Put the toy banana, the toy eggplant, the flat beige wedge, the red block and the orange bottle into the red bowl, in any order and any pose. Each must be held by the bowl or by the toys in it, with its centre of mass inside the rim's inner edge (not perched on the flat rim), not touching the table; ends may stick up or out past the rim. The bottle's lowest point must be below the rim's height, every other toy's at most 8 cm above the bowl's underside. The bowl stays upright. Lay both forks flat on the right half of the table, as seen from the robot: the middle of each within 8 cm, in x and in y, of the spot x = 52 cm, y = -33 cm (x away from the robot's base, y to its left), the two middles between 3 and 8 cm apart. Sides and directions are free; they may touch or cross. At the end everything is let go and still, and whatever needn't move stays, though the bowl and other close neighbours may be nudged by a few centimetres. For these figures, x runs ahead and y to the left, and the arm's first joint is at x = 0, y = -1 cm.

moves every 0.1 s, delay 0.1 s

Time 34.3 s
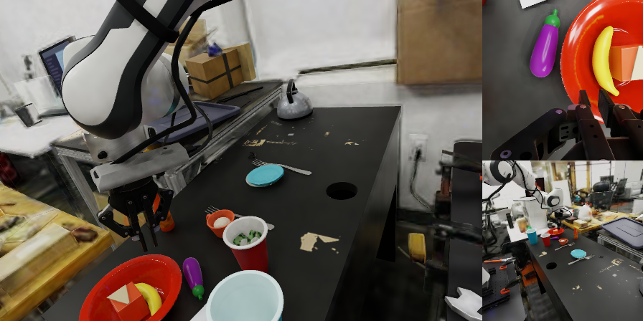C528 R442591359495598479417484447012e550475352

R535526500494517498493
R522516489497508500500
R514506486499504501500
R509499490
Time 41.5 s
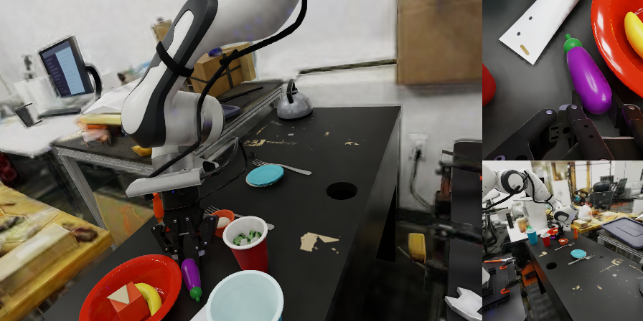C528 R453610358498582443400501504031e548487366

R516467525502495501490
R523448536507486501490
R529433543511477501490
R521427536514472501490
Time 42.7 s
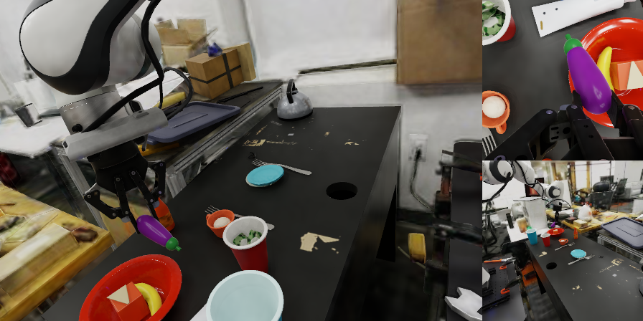C528 R443579353510598481419497442031e550476352

R475558504504492503490
R483546513502496501490
R488534514502497501490
R489522511501497501490
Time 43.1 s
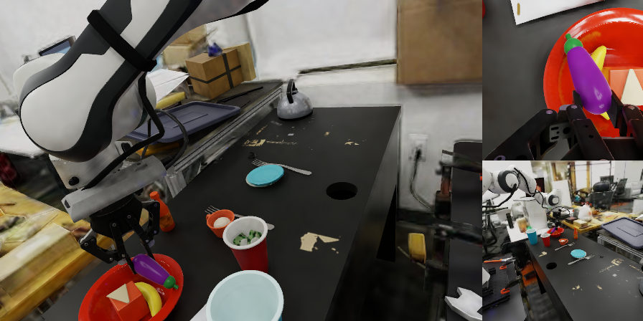C528 R438594349509598485423498436031e544486348

R489517509501497501490
R490513508
R491511508
R492511508501498501514
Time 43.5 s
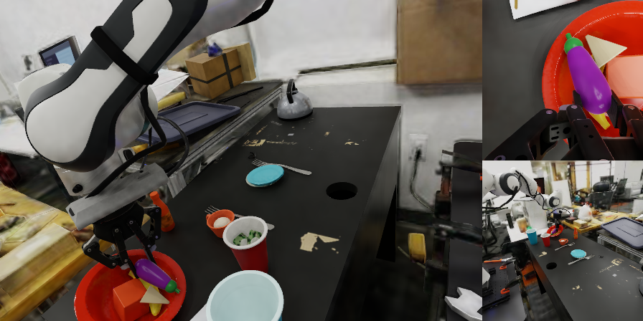C528 R437597350509599485423497436030e543489349

R493510508501498501509
R493510508501498501509
R493510508
R493508507
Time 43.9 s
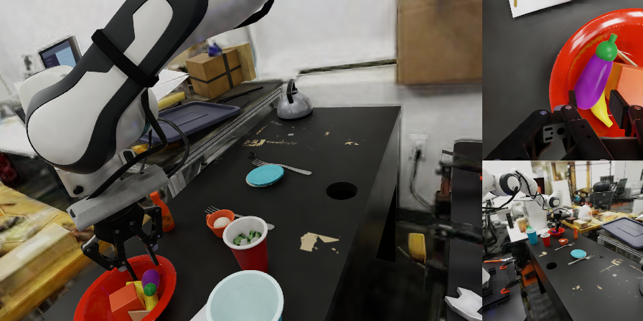C528 R437598350509599486424498435039e543490349

R493504506
R494500503
R496497500
R499497498
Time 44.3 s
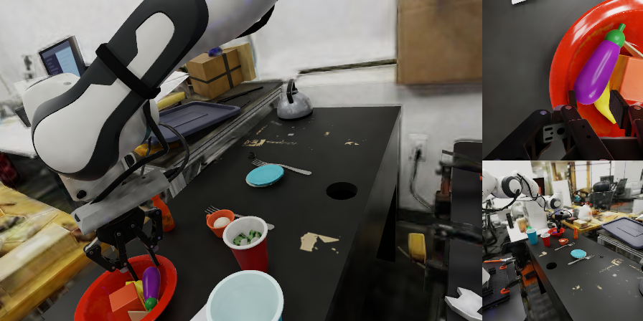C528 R435600352508599487425498434039e542493349

R502498498
R503499498
R503499499
R503499499
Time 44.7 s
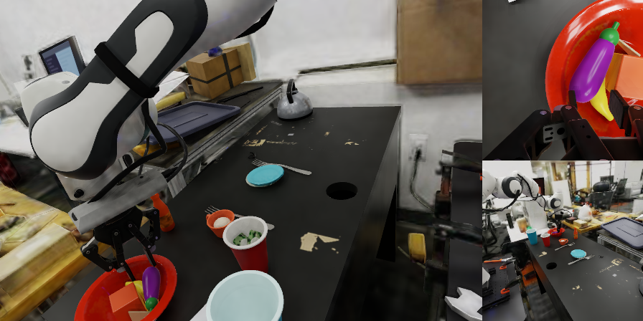C528 R434600352508599486425497434039e542493349

R503499500
R504499500
R503499500
R503499500
R502499500
R502499500
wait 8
R501492501
R500485502
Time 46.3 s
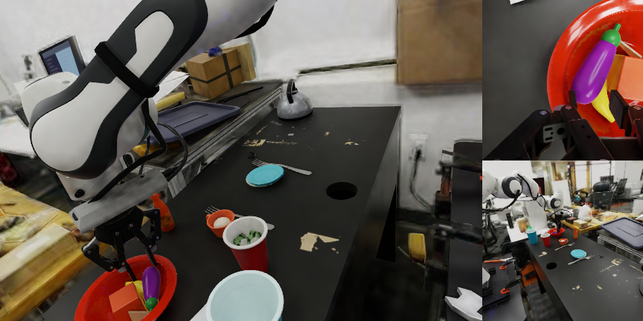C528 R435600352508599486425497434039e542493350

R501469508504496503500
R501455514508493507500
R507447528514485514519
R509458526513486513519
